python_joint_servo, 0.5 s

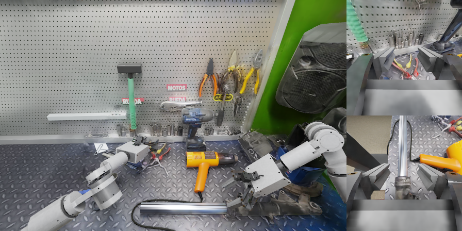R joints 122 -61 -89 -111 78 105 -34, 428 -197 111, 1 62 -78, 100 -1 1, 60. L joints 62 95 -50 -98 25 65 -49, 697 106 132, 85 -33 -41, -34 -94 4, 50. Torso joints 0. Base. Camera 103 -1 681, 83 0 -56, -1 -100 0
right.servo_j([2.130, -1.059, -1.561, -1.938, 1.370, 1.829, -0.599])
right.gripper.move(0.060)
left.servo_j([1.081, 1.651, -0.875, -1.702, 0.439, 1.137, -0.849])
left.gripper.move(0.050)
torso.move(0.000)
base.move(0.000, 0.000, 0.000)

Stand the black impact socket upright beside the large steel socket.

left.servo_j([0.829, 1.657, -0.590, -1.272, 0.487, 0.987, -1.279])
left.gripper.move(0.051)
base.move(0.000, 0.000, -0.001)
